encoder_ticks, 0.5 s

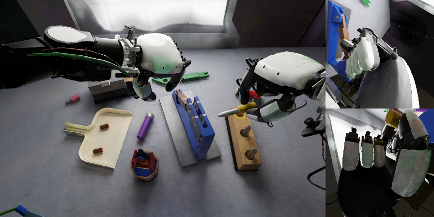R joints -38 -43 45 39 30 -85, 414 -147 135, -9 79 -60, -97 -21 -13, 14, tips 47 91 67, 47 52 70, 23 73 8, 36 71 -7, 49 71 -22. L joints 18 -72 80 94 -28 -12, 482 45 117, -26 -22 -94, 46 -88 8, 29, tips 28 -101 76, 28 -44 79, 18 -73 13, 35 -70 1, 50 -70 -13. Camera 166 30 500, 57 2 -82, -2 -100 -4
1619,1553,2557,2490,2385,1083,14,47,91,67,47,52,70,23,73,8,36,71,-7,49,71,-22,2252,1225,2959,3112,1731,1912,29,28,-101,76,28,-44,79,18,-73,13,35,-70,1,50,-70,-13

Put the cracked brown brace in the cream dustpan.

1619,1553,2557,2490,2385,1083,0,47,92,67,47,51,70,23,73,8,36,71,-7,49,71,-22,2212,1159,2953,3277,1730,1834,35,28,-100,76,28,-45,78,18,-73,13,35,-70,1,50,-70,-13
